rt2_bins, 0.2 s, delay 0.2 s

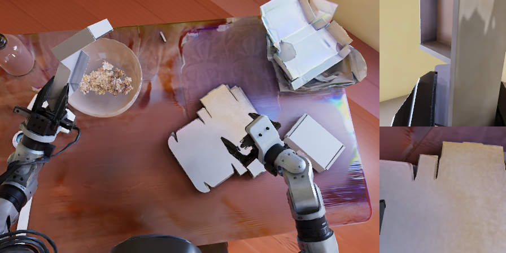R 320 -155 98, 61 55 -57, 67 -74 0, 81. L 358 213 234, 82 -39 42, 36 92 17, 20. Camera 150 6 858, 22 -6 -97, 3 -100 7

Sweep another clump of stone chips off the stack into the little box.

0 128 128 128 128 128 128 0 128 128 128 128 128 128 207
